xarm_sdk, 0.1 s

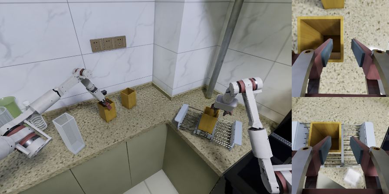R 705 -420 196, 49 -29 -82, -51 -86 1, 40. L 834 259 134, 28 -27 -92, -68 -74 1, 39. Base. Head 0 36. Camera 107 1 730, 81 0 -58, 0 -100 0
right.set_servo_cartesian([705.0, -420.4, 196.1, 179.5, -34.6, -30.3])
right.set_gripper_position(434)
left.set_servo_cartesian([834.1, 259.5, 134.5, 179.3, -23.2, -42.3])
left.set_gripper_position(427)
base.move(0.0, 0.0, 0.0)
head.move(0.0, 35.5)

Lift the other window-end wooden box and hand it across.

right.set_servo_cartesian([705.0, -420.4, 196.0, 179.6, -34.6, -30.4])
right.set_gripper_position(444)
left.set_servo_cartesian([836.7, 260.2, 125.0, 179.6, -23.2, -42.3])
left.set_gripper_position(398)
